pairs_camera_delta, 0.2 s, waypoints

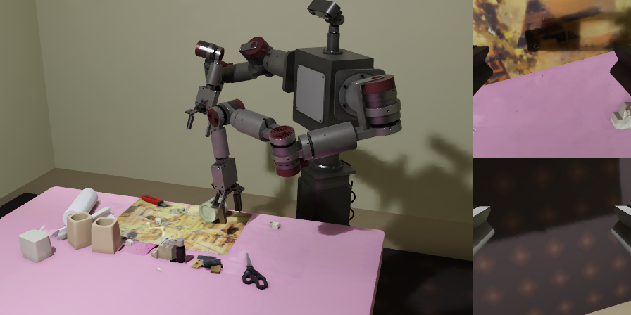R -168 -102 2395, -28 93 23, -86 -35 37, 82. L -16 199 1843, 14 93 34, 52 -36 78, 82. Camera 869, 0 -94 -34

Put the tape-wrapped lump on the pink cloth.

R: position x=+0 y=+0 z=+0 | L: position x=-96 y=+7 z=-66 rotation rx=+3.8 ry=-8.1 rz=+9.2 grip=+1
